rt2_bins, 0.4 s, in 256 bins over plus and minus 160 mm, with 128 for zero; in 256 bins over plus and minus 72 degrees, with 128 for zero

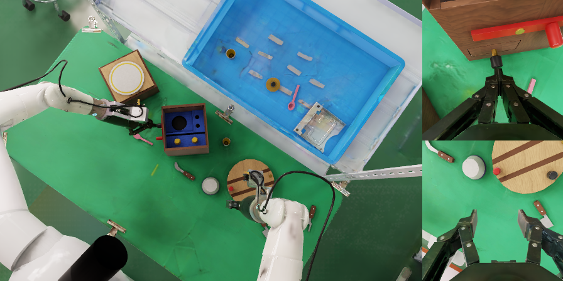R 393 -206 188, -5 20 -98, 51 -83 -20, 60. L 441 211 44, 31 -50 -81, -85 -53 1, 0. Camera 329 -141 1539, 13 10 -99, 60 -80 0

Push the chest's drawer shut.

0 128 128 128 128 128 128 86 114 144 155 128 128 128 255
